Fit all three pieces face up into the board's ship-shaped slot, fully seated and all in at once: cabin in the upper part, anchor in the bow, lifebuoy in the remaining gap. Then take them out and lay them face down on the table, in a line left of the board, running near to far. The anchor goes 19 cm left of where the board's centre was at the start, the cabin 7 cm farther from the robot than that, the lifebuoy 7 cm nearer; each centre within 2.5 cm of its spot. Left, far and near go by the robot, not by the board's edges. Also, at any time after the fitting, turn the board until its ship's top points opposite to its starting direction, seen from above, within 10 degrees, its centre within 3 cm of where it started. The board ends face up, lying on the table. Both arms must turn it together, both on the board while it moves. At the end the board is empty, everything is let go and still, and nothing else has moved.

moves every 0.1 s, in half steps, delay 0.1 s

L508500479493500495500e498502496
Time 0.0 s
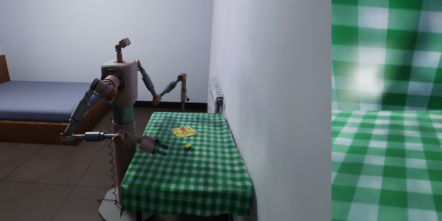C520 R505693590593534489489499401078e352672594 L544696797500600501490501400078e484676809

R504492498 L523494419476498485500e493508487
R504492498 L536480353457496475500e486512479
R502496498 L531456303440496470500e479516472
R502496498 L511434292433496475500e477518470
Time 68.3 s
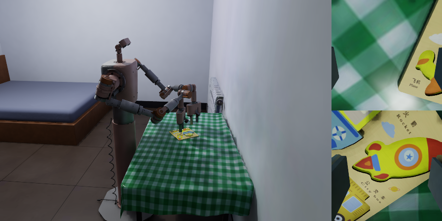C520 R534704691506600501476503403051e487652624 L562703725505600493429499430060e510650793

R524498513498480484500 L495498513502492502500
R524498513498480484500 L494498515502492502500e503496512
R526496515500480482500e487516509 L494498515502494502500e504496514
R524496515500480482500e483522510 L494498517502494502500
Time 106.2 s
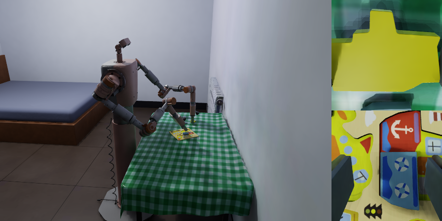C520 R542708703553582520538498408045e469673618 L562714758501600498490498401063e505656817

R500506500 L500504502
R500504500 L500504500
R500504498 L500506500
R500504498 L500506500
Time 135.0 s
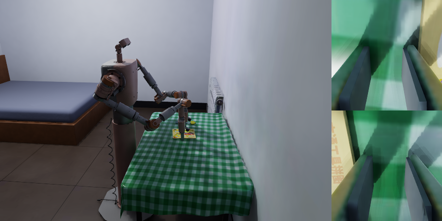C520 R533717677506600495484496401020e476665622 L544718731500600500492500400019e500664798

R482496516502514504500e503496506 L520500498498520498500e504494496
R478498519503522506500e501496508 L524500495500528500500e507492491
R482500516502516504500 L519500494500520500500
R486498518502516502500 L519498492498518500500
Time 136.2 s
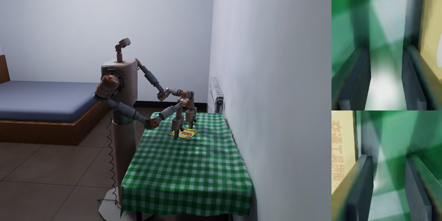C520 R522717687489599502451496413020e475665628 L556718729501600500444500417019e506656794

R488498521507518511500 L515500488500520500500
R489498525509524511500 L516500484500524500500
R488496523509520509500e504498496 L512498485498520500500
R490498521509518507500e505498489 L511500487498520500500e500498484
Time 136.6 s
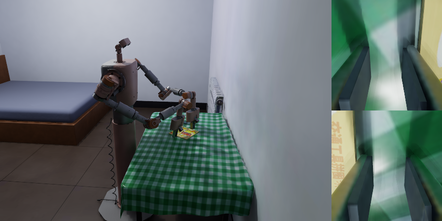C520 R518717691482598509439496421020e474665630 L560718727501600500432501427019e508653792

R494498519509518507500 L511500487498520500500e498498482
R494498519509518507500 L508500485498518500500
R496498517507514505500 L507500487500514500500
R496498517507512505500 L505500489500512500500
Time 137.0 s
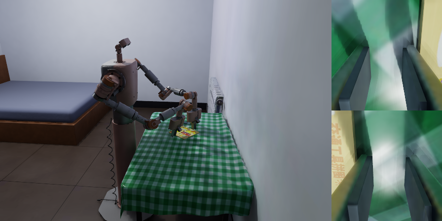C520 R517717694479596516430497429020e474666629 L562718725502600500423501436019e509651789

R498498516507512505500e503500490 L503500488498514500500
R498498516506512503500e504500485 L503500488498514500500
R499498512506510501500 L503502490500512500500
R501498510506510501500 L503502490500510500500
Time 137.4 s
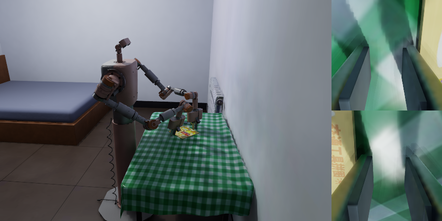C520 R516717698477595522424497435020e473666628 L563718724502600500417502444019e510650788

R499498510506510503500 L501500490498510500500
R501498508504506502500 L499500492498506500500
R501498508504504500500e509496487 L499500492500506502500e495504489
R501498510504506500500e510496483 L499500492500506502500e494504487
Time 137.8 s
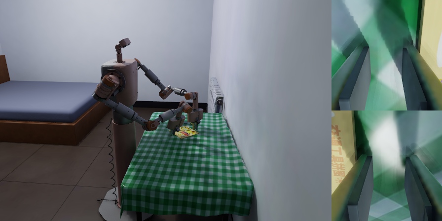C520 R515717700477594527420497439020e473667628 L564718723502600500414502449019e510649787

R503498506502506500500 L499500490498506500500
R503498506502504502500 L499502494
R503498508504504502500 L499502492498504500500
R503498508504506500500 L499502492498506500500
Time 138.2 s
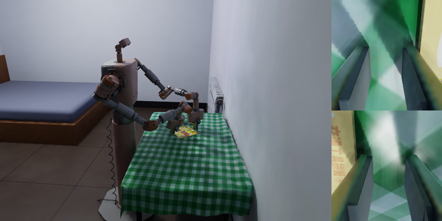C520 R514717701476593529418497442020e473667626 L564718723502600500412502452019e510649785

R503498506 L499500492500506500500
R503498506504504500500e508496485 L497500492500504502500
R503498506504506502500e510494483 L497500492498504502500
R504498504 L497500492498504500500
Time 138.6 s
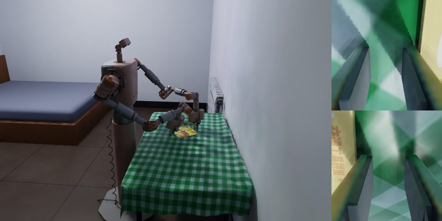C520 R514717702476592532416497445020e473668625 L565718722502600500411502455019e510648784

R505498506502504500500 L497502492498506500500
R503498508502506500500 L499502494
R503498508504504500500 L499502494500504502500
R503498506504504500500e505498487 L497500492500506502500
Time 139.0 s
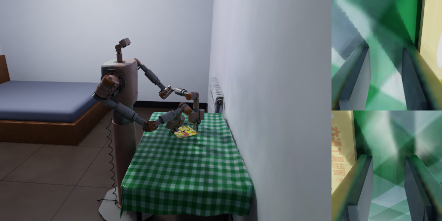C520 R514717703477591533415497448020e473668624 L565717721502600499409502458019e510648784

R504498504e508496485 L497500494
R504498502 L496500496
R504498502 L496500496
R504498502 L498502496
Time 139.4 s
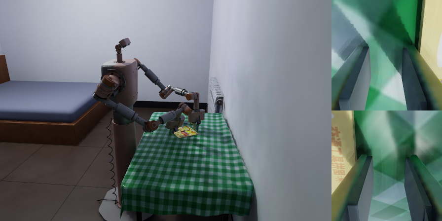C520 R514717704477591534414497449020e474668622 L565718721502600500408502460019e511647783

R504498502 L496502496
R504498502 L496500496
R504498502 L496500496
R504498502 L496502496
R504498502 L498502496
L496502498
R504498502 L496500496
L496500496
L496502498
L496502496
L496502496
R494500497 L506496501
R483502492502502500500 L517490504498500500500
R485502494 L514490500
R489490495 L508484501
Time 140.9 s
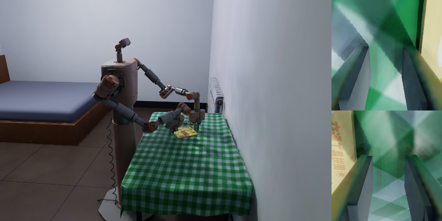C520 R513716703479591536414500450020e473668621 L566717721501600498408501460019e511646783

R492476497 L504476504
R496472498e515488486 L504470502
R496472498e517488486 L504470502
R496472496 L504470502
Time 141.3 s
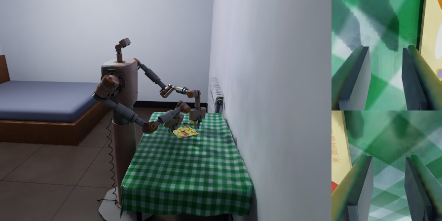C520 R512711703479591536413499450020e474668619 L567712720501600498408500460019e512644783

R494470499 L504470502
R496480498 L504480502
R497484488500500500540 L503484510500500500540
R498484478500500500540 L502482518500500500540
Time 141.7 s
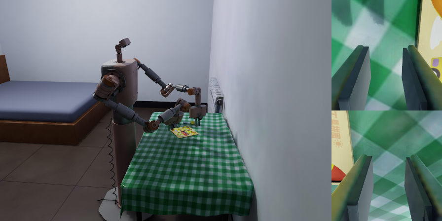C520 R511707702479591536413499450040e475667618 L568707721501600498408500460039e513643784

R497482476500500500538 L502482522500500500539
R495482476498500500518 L503482524500500500519
R495482476498500500505e507494475 L505482524500500500505
R497482476e507494473 L505482524
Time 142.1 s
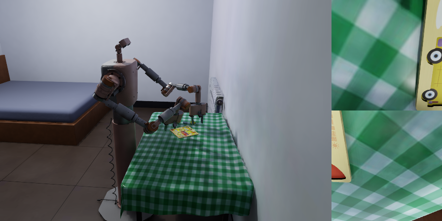C520 R510703698479591536413499451078e476667615 L568704726501600498408500460079e514642788

R497484472 L503482524
R497484474 L503482524
R497482476 L503482524
R497482474 L505480524
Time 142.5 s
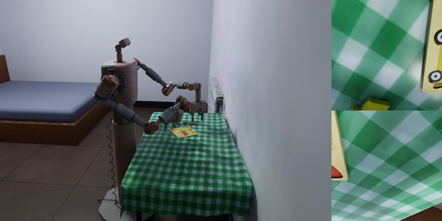C520 R510700693479591535413499450078e477666611 L569700731501600498408500460079e515642792

R497482474 L505480524
R495482476 L503482524
R495482476 L503482524
R497482476 L503482524
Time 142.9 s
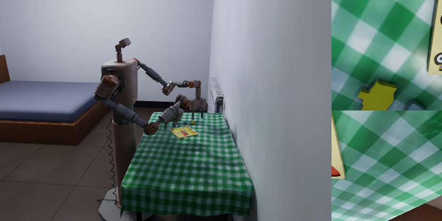C520 R509696688479591535413499450078e477666607 L569696735501600498408500460079e515641796

R497482474 L503482524
R498484478 L502486520
R499492488 L503492510
R498498496
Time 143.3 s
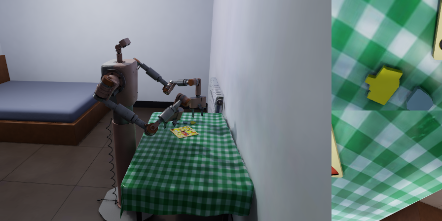C520 R509694684479591535413499450078e477665605 L570694739501600498408500460079e516641799

hold
hold
hold
hold
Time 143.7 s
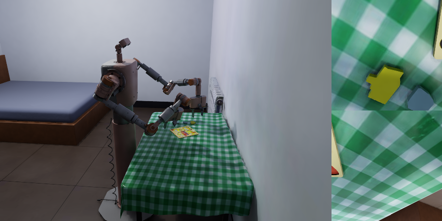C520 R509694684479591535413499450078e477665605 L570694739501600498408500460079e516640799

hold
hold
hold
hold
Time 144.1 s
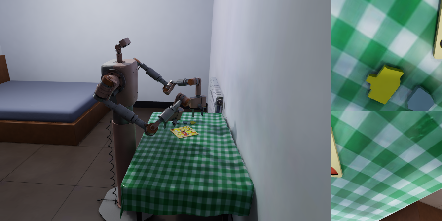C520 R509694684479591535413499450078e477665605 L570693739501600498408500460079e516640799

hold
hold
hold
hold
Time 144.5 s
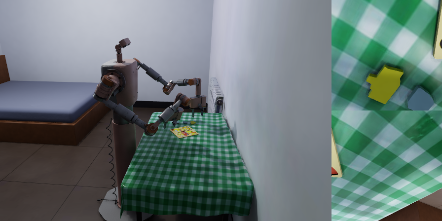C520 R509694684479591535413499450078e477665605 L570693739501600498408500460079e516640799

done
